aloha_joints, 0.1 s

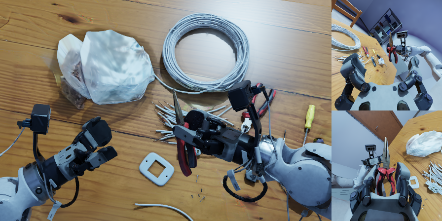R joints 25 -50 -47 -107 43 -28 -10, 420 26 303, 26 95 -15, 61 -29 -73, 50. L joints 104 -73 -97 -117 2 -28 -40, 383 155 292, 65 -74 15, -54 -32 78, 120. Camera 188 19 1029, 33 6 -94, 16 -99 0
[1.810, -1.269, -1.696, -2.036, 0.027, -0.495, -0.697, 1.00, 0.439, -0.866, -0.821, -1.866, 0.743, -0.492, -0.173, 0.41]

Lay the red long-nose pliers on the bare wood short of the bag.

[1.808, -1.290, -1.666, -2.002, -0.043, -0.550, -0.701, 1.00, 0.381, -0.928, -0.756, -1.803, 0.784, -0.567, -0.205, 0.07]
